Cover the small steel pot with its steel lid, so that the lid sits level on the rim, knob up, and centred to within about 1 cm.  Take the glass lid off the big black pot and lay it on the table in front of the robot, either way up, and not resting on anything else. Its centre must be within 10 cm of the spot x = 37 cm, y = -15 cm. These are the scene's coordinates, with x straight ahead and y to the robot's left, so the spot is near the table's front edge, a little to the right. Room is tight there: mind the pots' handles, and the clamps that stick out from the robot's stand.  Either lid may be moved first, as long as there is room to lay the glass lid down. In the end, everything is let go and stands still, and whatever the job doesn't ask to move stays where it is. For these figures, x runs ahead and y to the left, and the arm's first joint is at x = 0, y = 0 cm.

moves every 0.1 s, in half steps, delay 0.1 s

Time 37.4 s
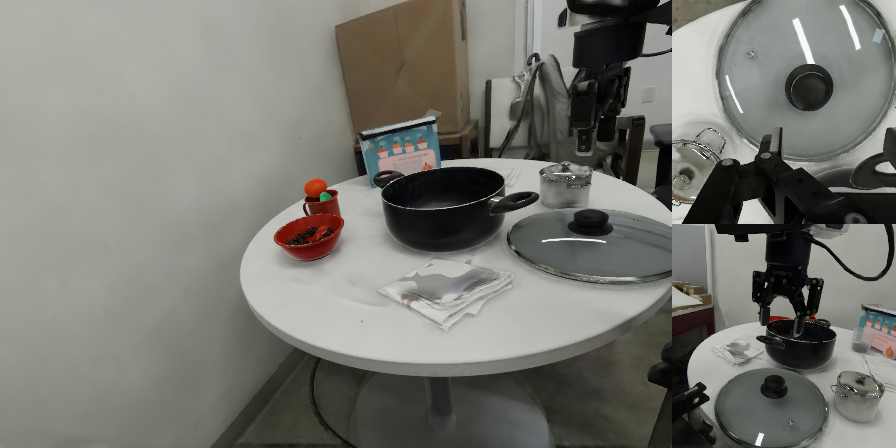C524 R591547371500600499419499442070e613397296

R508494497
R506492500
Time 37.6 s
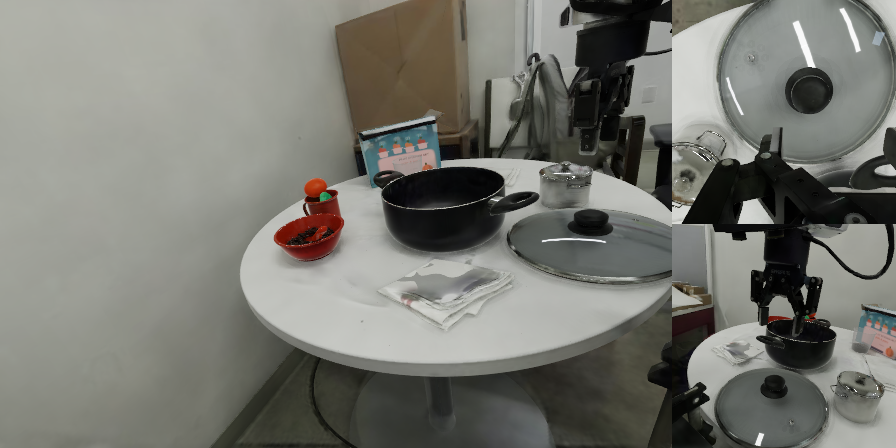C524 R591547371500600499419499442070e612397296

R507492502
R505492502
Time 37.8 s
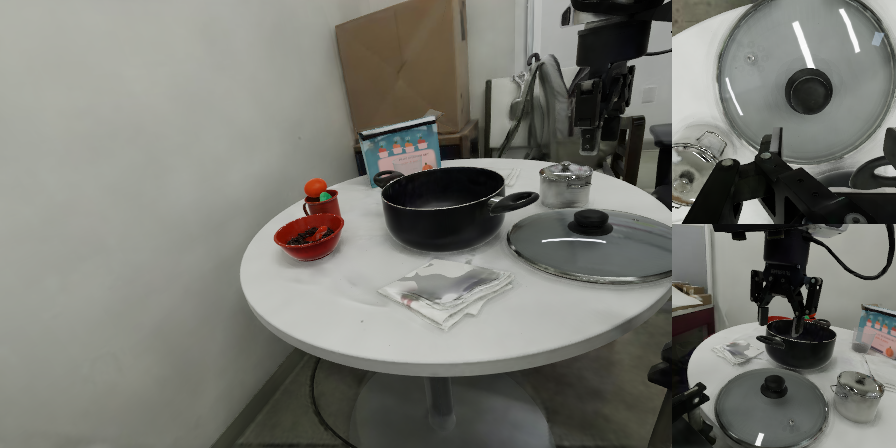C524 R591547371500600499419499442070e612397296

R504494500
hold
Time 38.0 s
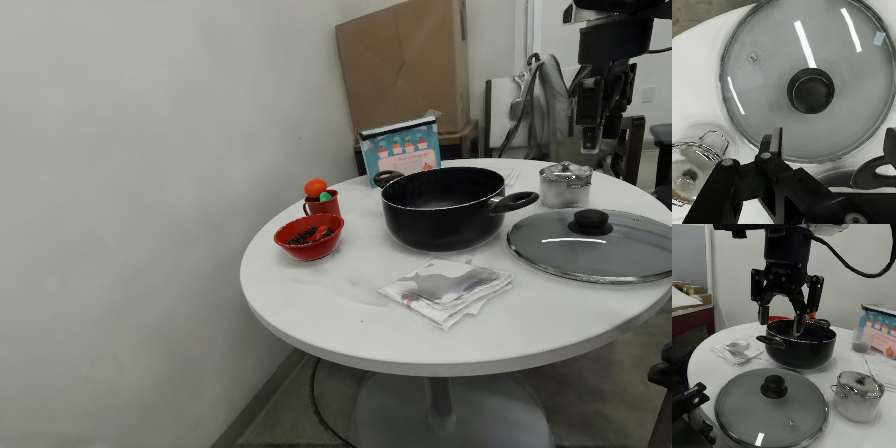C524 R592546371500600499419500442070e612397295

hold
hold
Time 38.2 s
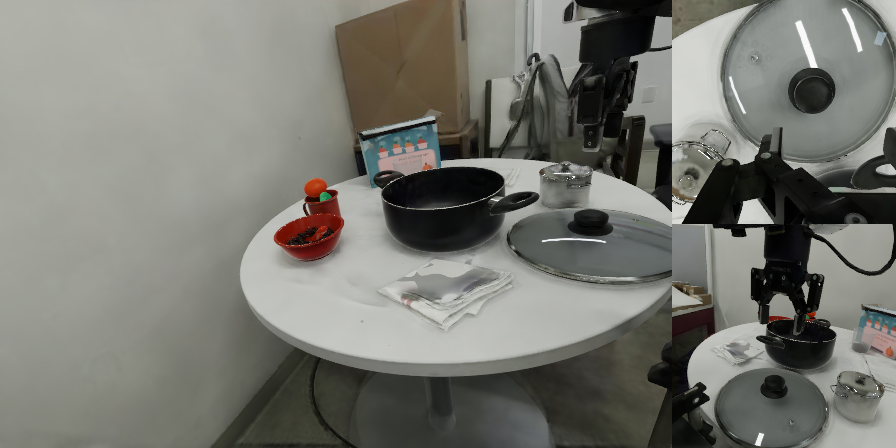C524 R592546371500600500419500442070e612397294

hold
hold
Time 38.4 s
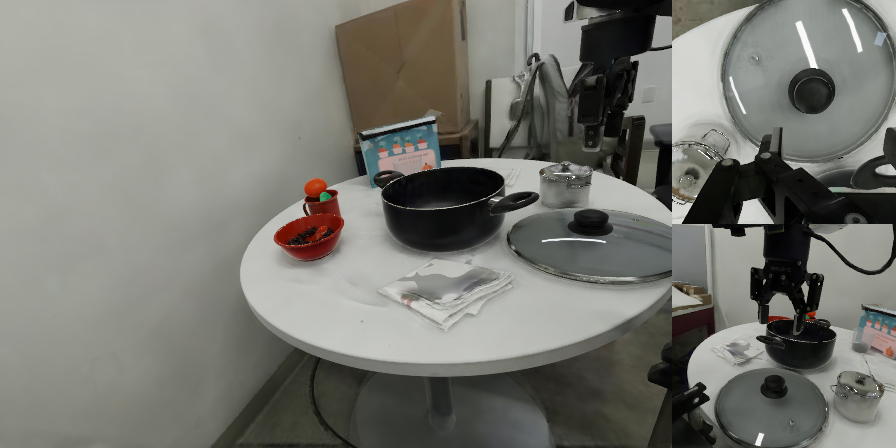C524 R592546371500600500419500442070e612397294

hold
hold
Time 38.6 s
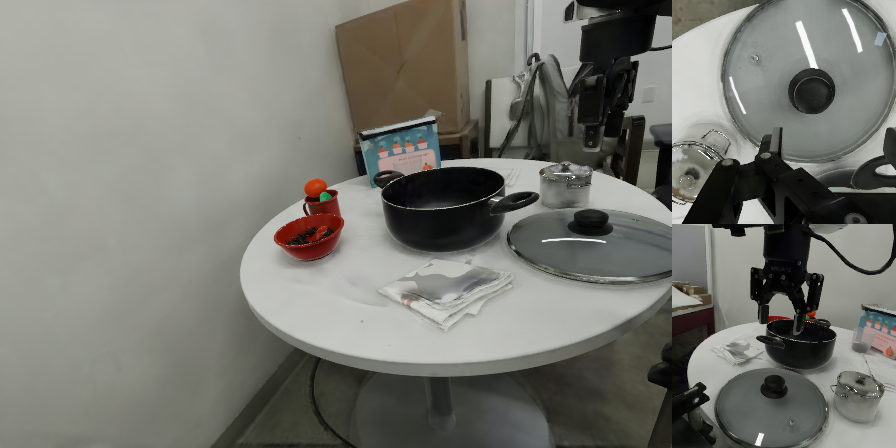C524 R592546371500600500419500442070e612397294

hold
hold
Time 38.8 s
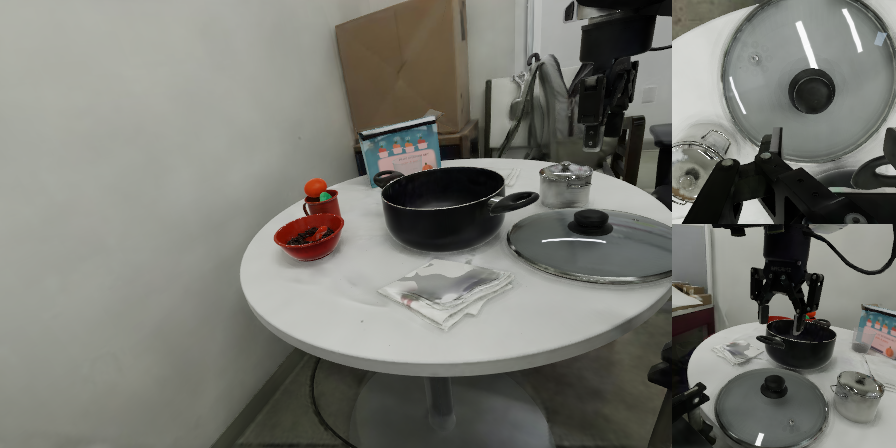C524 R592546371500600500419500442070e612397294

hold
hold
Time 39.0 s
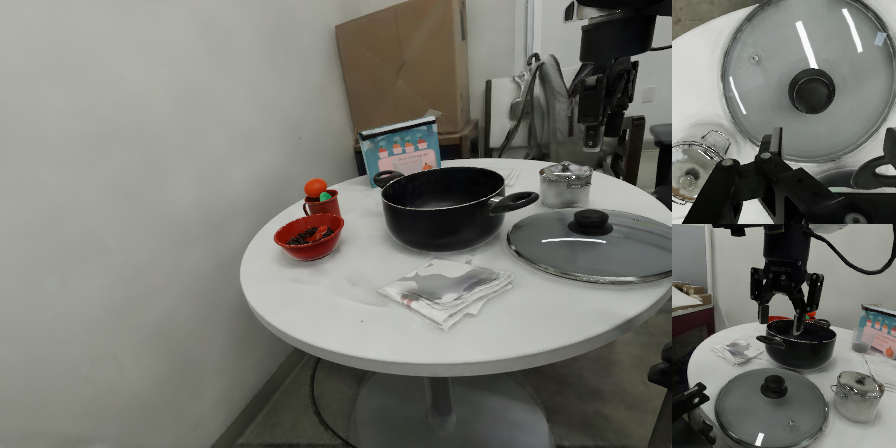C524 R592546371500600500419500442070e612397294

hold
hold
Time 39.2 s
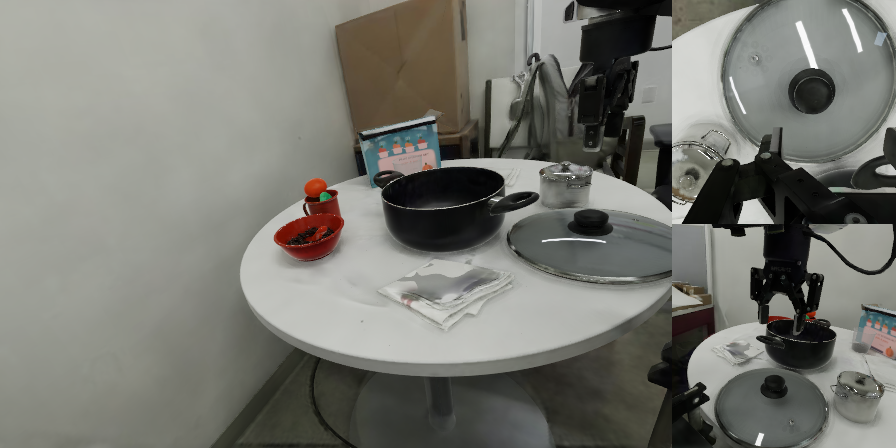C524 R592546371500600500419500442070e612397294

hold
hold
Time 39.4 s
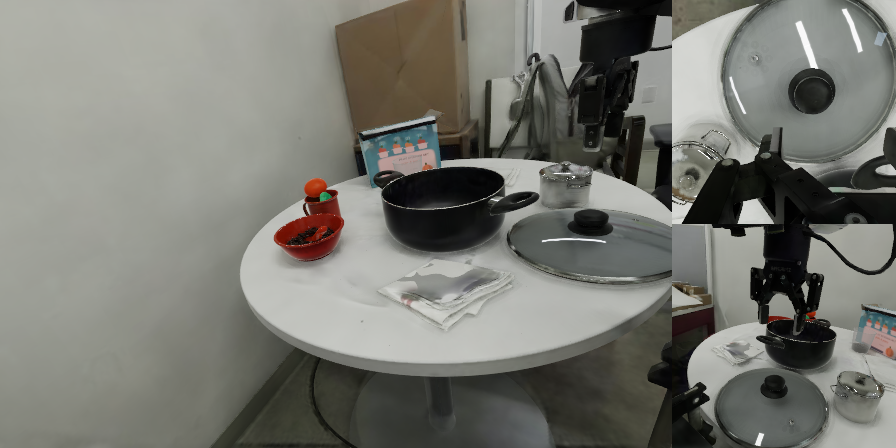C524 R592546371500600500419500442070e612397294

done
